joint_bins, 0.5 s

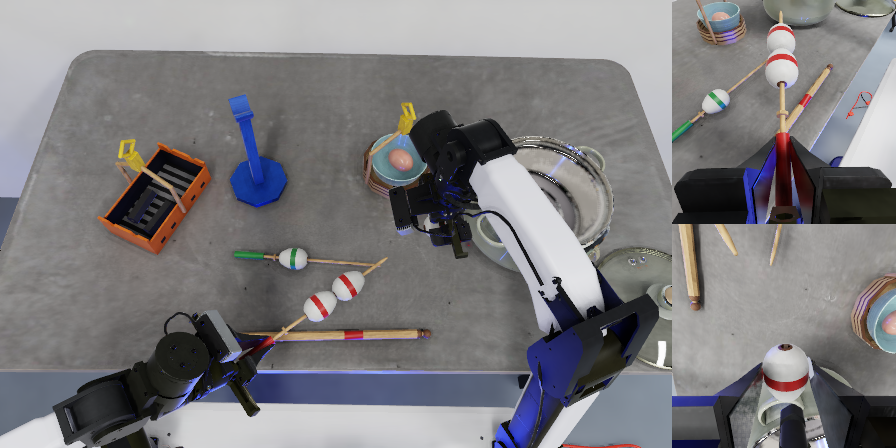R joints 23 106 105 -84 6 -76, 345 -182 164, 8 -7 -99, 99 15 7, 41. L joints -57 37 26 -25 -4 -1, 151 97 131, 47 -63 -61, -80 -60 0, 13. Camera -6 -1 852, 45 -1 -89, 1 -100 2

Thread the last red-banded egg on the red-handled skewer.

144 128 119 136 131 81 0 128 128 128 128 128 128 0
